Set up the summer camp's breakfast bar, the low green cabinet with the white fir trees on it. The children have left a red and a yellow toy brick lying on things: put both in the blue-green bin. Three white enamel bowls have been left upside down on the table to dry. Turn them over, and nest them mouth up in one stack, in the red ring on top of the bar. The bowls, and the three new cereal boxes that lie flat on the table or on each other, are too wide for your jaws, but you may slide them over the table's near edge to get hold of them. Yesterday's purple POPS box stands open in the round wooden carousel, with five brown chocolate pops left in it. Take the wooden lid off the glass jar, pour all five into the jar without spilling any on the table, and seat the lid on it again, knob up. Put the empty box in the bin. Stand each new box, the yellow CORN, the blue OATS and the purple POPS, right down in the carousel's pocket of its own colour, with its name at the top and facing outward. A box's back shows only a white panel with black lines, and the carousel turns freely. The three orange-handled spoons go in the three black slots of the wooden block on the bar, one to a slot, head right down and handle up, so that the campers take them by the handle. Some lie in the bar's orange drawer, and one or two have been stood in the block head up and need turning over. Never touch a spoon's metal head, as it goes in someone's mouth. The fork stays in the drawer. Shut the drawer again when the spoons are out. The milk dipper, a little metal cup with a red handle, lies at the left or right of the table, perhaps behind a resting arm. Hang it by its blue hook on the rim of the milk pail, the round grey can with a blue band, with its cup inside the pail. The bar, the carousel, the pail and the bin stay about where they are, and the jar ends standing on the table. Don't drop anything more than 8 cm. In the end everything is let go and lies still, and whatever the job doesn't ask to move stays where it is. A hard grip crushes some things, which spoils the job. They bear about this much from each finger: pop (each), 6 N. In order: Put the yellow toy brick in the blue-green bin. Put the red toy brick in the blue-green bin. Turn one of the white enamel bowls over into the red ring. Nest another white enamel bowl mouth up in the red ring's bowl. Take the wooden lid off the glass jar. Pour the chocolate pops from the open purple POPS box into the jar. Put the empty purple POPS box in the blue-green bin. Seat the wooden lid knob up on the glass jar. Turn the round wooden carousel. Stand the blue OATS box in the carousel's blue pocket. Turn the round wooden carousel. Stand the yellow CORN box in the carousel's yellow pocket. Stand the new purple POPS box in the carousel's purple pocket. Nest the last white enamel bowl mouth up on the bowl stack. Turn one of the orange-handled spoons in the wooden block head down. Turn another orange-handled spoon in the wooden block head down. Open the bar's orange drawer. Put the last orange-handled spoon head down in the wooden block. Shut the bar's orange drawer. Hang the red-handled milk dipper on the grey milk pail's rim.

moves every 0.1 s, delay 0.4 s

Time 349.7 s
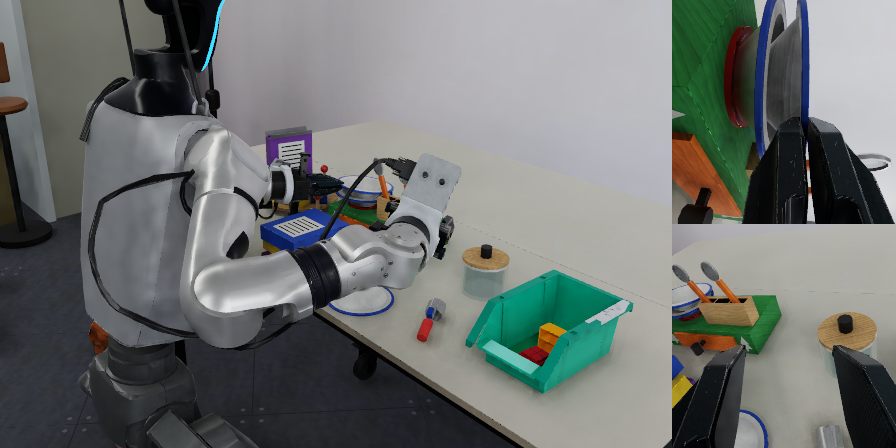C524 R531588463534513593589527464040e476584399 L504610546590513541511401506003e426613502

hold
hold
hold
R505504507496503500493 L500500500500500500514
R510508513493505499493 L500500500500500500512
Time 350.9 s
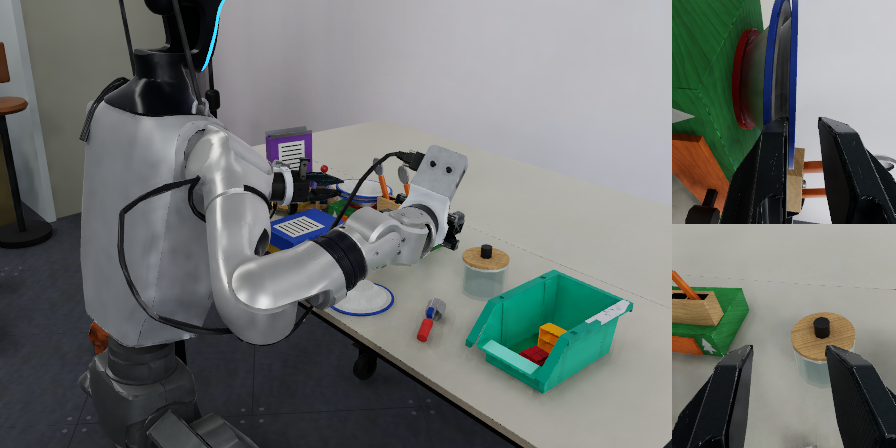C524 R540593474546527585585516449033e488585404 L502611546590514541513401506014e424613501

R516532514486510503500 L471480508524504511500
R509520506491506502500 L466474513533506516500
R504510502495502500500 L461472516538506520500
R501502500 L460471517540506523500
R501497502 L460469519540506524500
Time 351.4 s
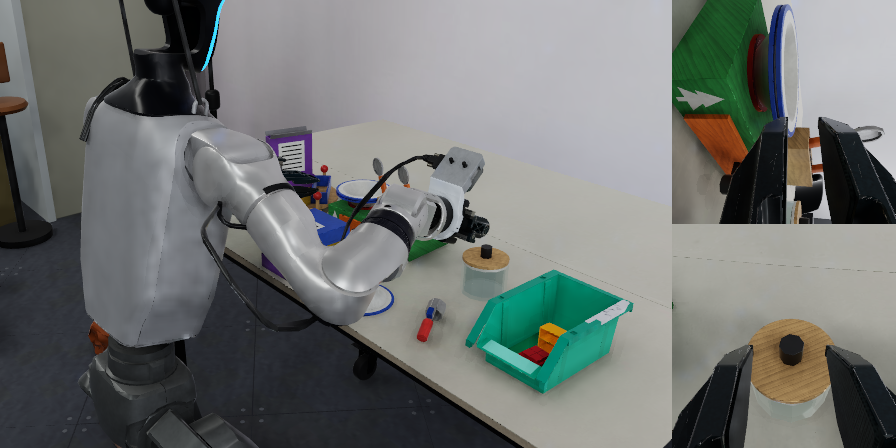C524 R551606487560546565572503431033e504587416 L489606546590514541523404483013e413610501

R502496502 L463470519538505525500
R502495502 L464471520537504525500
R502495502 L472475517529502520500
R501496501 L477479516523500516500
R501497501 L487486511513499508500
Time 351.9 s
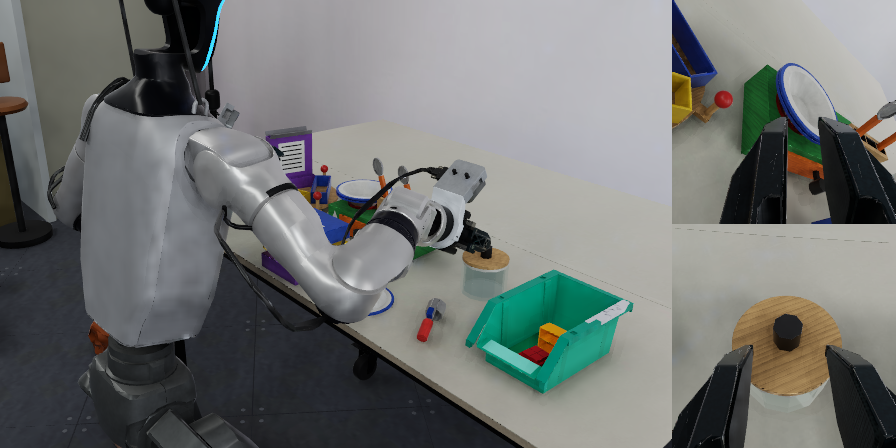C524 R551609487561549563571502430033e505588418 L474596552588524541547439436013e399601512

L492492508507498503500
L496495506503498500500
L496496505502498500500
L496496505
L496497505
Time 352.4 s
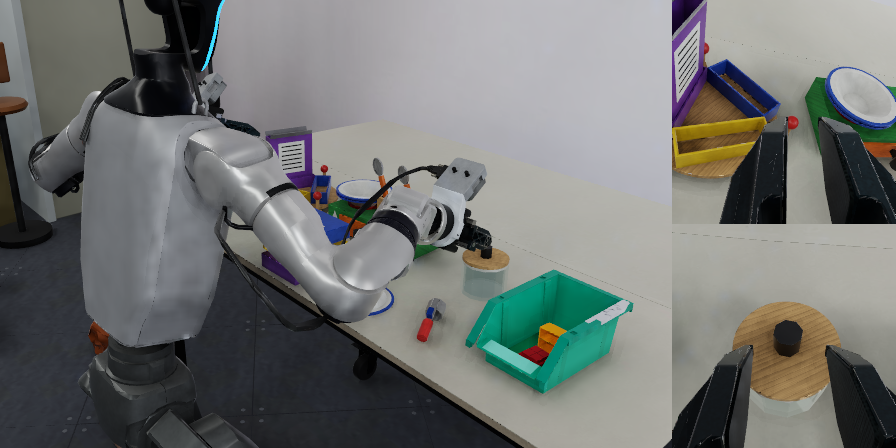C524 R552607488561548563571501430033e505588418 L466590556584530545553471420013e392591517

L498498504
L498499503
L499499502
hold
hold
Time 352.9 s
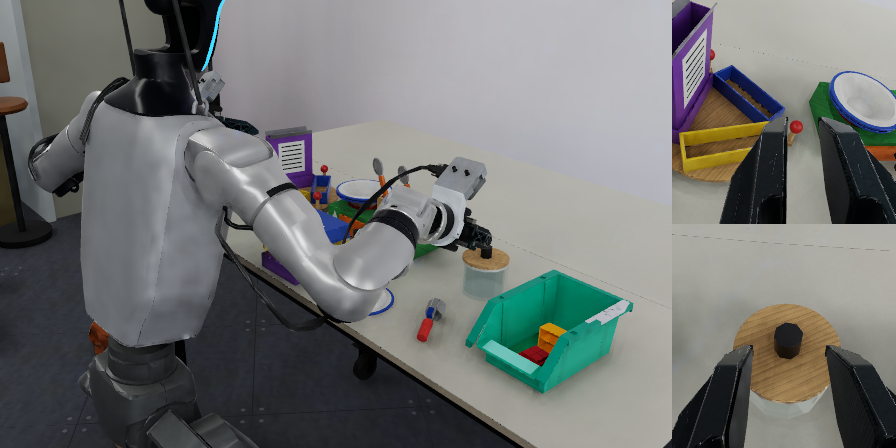C524 R552607488561548563571501430033e505588418 L466589557584529546553472420013e392591517

hold
hold
R506508505501502500500
R512515510501503500500
R515524512500505500500
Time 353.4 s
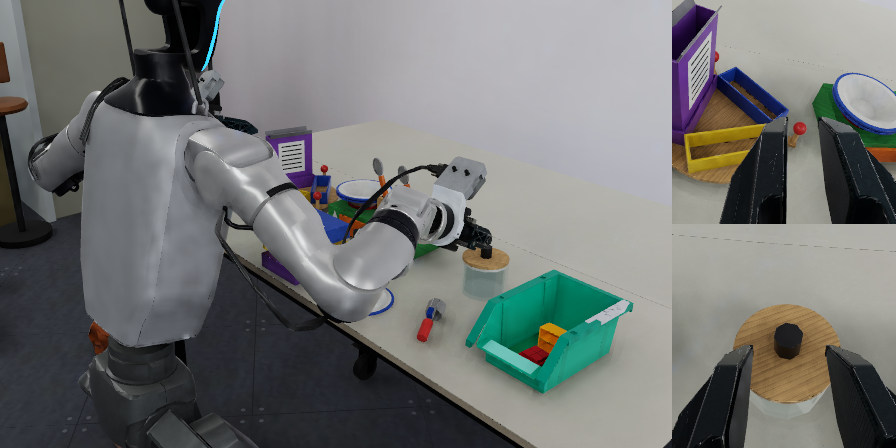C524 R552607488561548563571501430033e506589420 L465589557583529547554472421013e391590517

R514528511498504501500
R508521507498503501500
R503512502
R499506500
R499503501
R499503501
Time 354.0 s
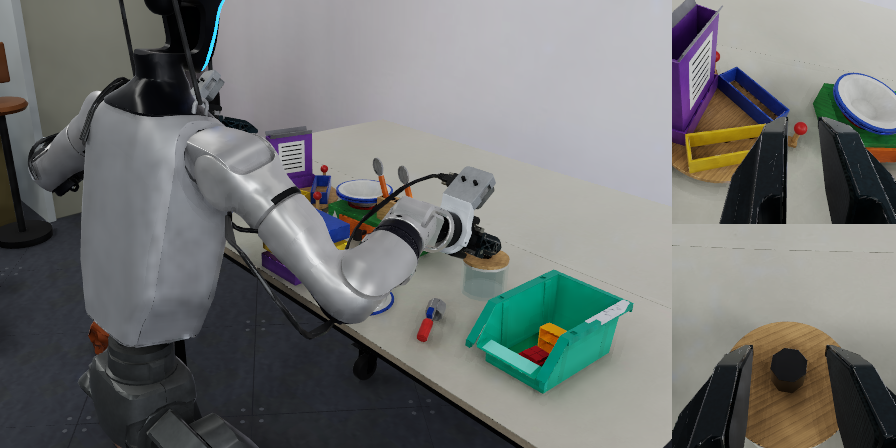C524 R558614492565547560567501426033e506593425 L465589557583529547554472421013e391590517

R498503501
R499502501
hold
hold
R500500500500500500467
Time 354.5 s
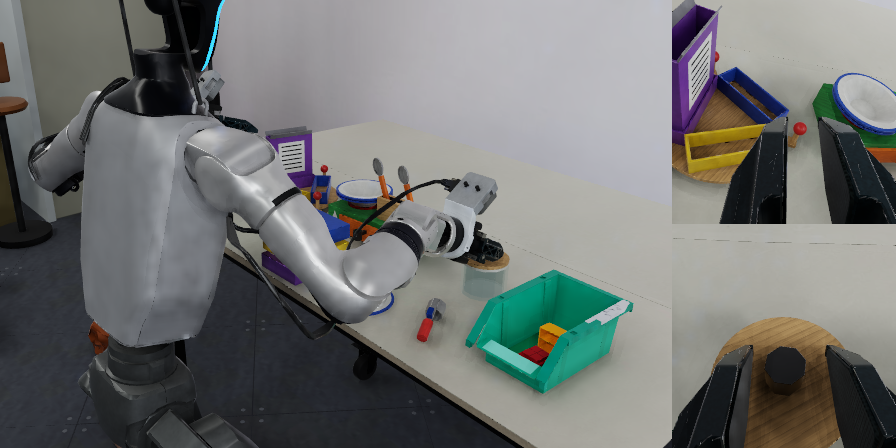C524 R558615492565547559567501426033e507593425 L465589557583529547554472421013e391590517

R500500500500499500467
R500500500500500500482
R500500500500500500485
R500500500500500500485
R499500500500500500485
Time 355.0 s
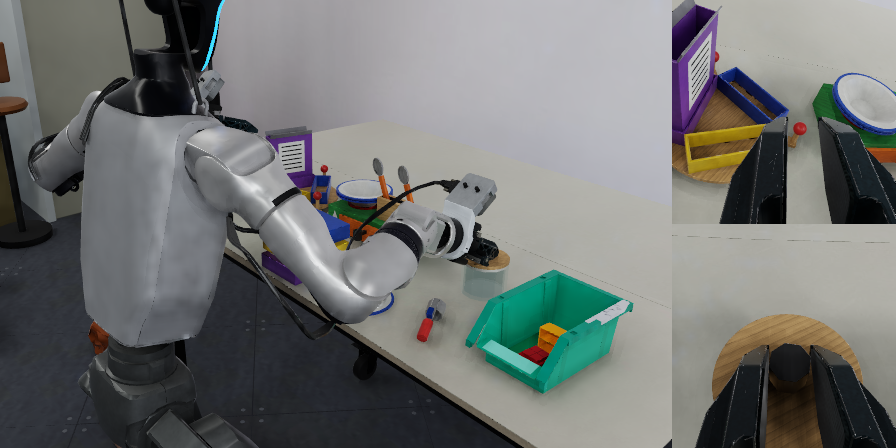C524 R557615492565547559567501426016e507593426 L465589557583529547554472421013e391590517

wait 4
R500490500
R500480500
R495478500
R490480499
R474490497
R463497494501502500490
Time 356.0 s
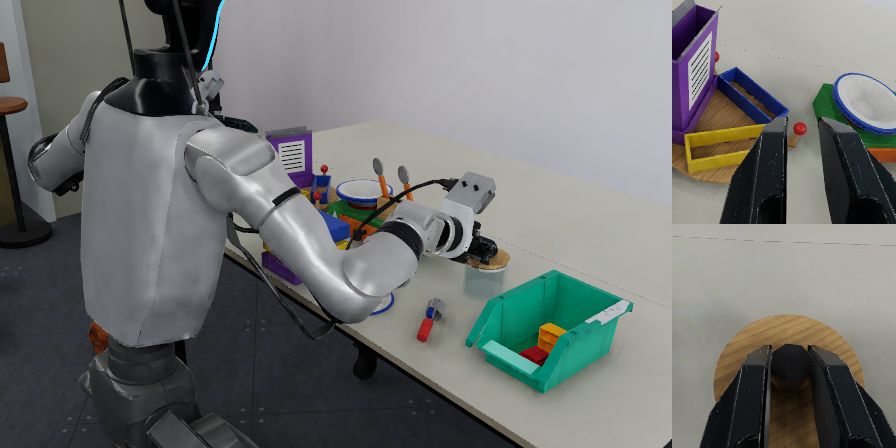C524 R557613492565548559567500426016e506593425 L465589557583529547554472421013e391590517

R457504496
R458508498
R469519498
R477529499500501499490
R489532500
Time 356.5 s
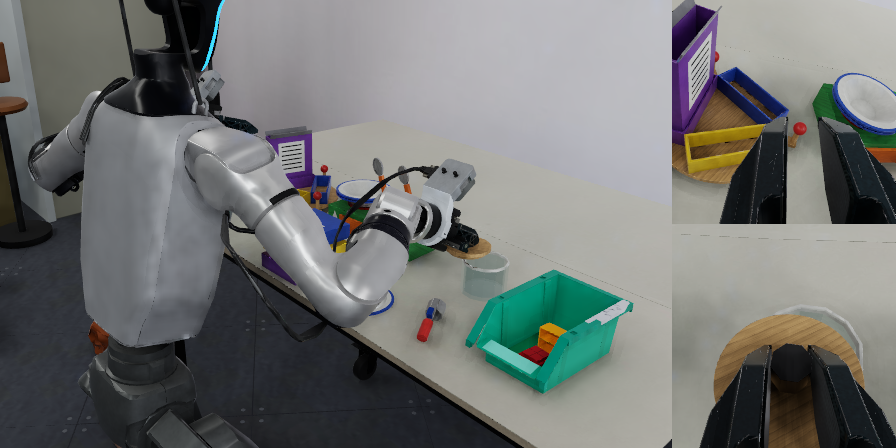C524 R546610490566548558566501425016e503594422 L465589557583529547554472421013e391590517

R494533501
R498528499
R498522499
R498513500
R498507500
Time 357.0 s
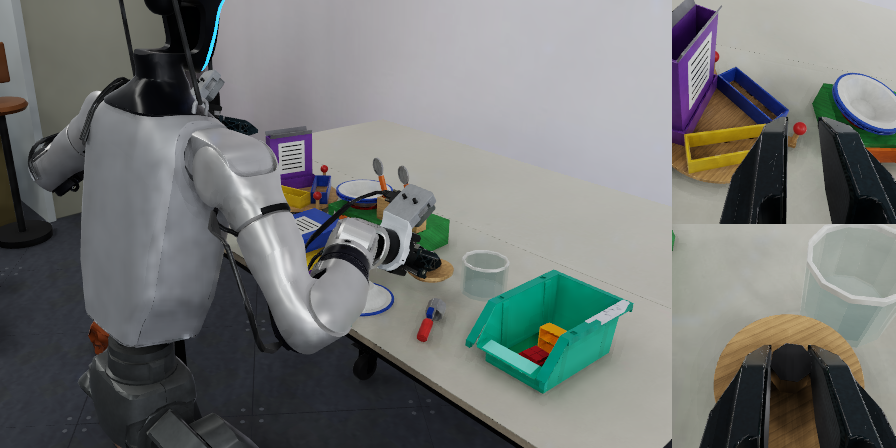C524 R537621490567547558565502424016e495600420 L465589557583529547554472421013e391590517

R497504500
R497503500
R497503500
R497503500
R498502500
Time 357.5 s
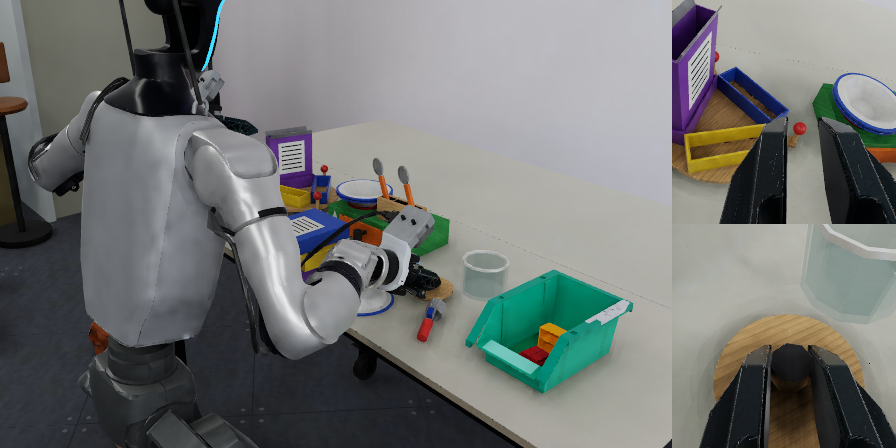C524 R537626490567547557564501424017e493602420 L465589557583529547554472421013e391590517

R498502500
hold
hold
hold
hold
R500500500500500500515 L500500500500500500528
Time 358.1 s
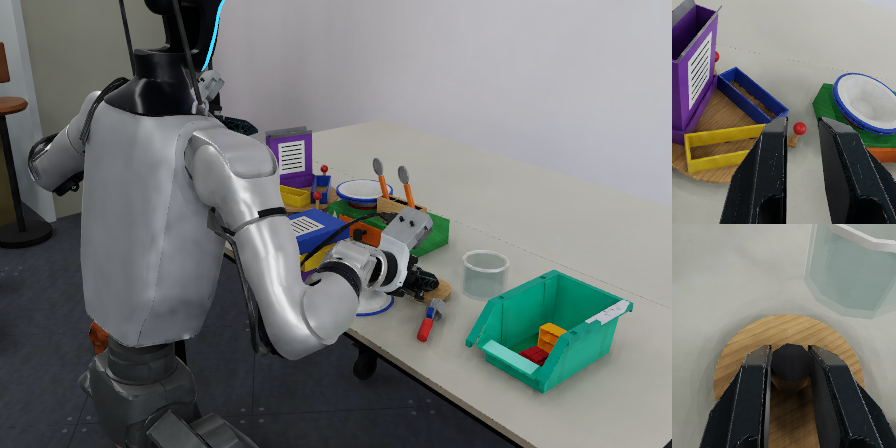C524 R536627490567547558565501424016e493602420 L465589557583529547554472421013e391590517

R500500500500500500515 L500500500500500500528
R500500500500500500512 L500500500500500500516
hold
hold
hold
